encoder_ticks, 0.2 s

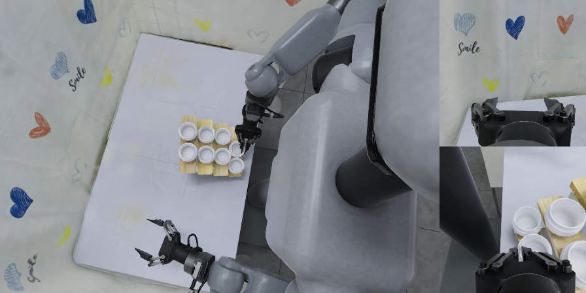R joints 74 -21 -158 132 3 -20 -41, 145 -123 83, -1 56 -83, 100 1 0, 10. L joints 99 -73 -33 -129 -10 18 1, 408 209 214, 94 -15 -30, -16 -99 -2, 89. Camera 198 60 1029, 4 -19 -98, -98 -19 0
2895,1808,255,3548,2077,1819,1578,10,3169,1214,1672,584,1932,2254,2062,89

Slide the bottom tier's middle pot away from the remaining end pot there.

2885,1813,268,3551,2082,1821,1578,0,3169,1214,1672,584,1932,2254,2062,89
